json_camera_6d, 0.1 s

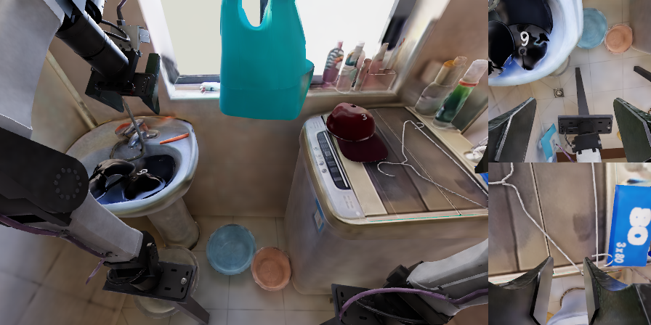R 553 11 459, 18 12 98, 98 3 -19, 34. L -245 -130 472, 10 24 96, 99 9 -13, 87. Camera 1034, -3 -69 -73
{"right": {"position": [0.553, 0.011, 0.459], "rotation": [0.054, -0.992, 0.112, 0.982, 0.032, -0.187], "gripper": 0.034}, "left": {"position": [-0.245, -0.130, 0.472], "rotation": [0.121, -0.965, 0.231, 0.987, 0.093, -0.128], "gripper": 0.087}}

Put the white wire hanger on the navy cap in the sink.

{"right": {"position": [0.573, 0.017, 0.471], "rotation": [-0.015, -0.998, 0.053, 0.986, -0.023, -0.166], "gripper": 0.034}, "left": {"position": [-0.245, -0.130, 0.472], "rotation": [0.121, -0.965, 0.231, 0.987, 0.093, -0.128], "gripper": 0.087}}
